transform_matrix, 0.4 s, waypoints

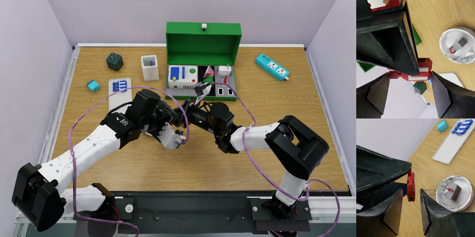R 292 88 169, 49 87 1, 63 -35 -70, 26. L 293 107 176, 52 -49 -70, -50 49 -71, 61. Camera -172 50 947, 49 0 -87, 0 -100 0
right matrix: 0.607 0.628 0.487 0.292 -0.344 -0.346 0.873 0.088 0.717 -0.697 0.006 0.169; gripper: 0.026
left matrix: -0.693 -0.503 0.517 0.293 -0.721 0.490 -0.490 0.107 -0.006 -0.712 -0.702 0.176; gripper: 0.061

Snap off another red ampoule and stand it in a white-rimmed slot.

right matrix: 0.601 0.636 0.484 0.291 -0.350 -0.335 0.875 0.086 0.719 -0.695 0.022 0.171
left matrix: -0.694 -0.509 0.510 0.291 -0.720 0.489 -0.492 0.106 0.001 -0.709 -0.706 0.174; gripper: 0.020
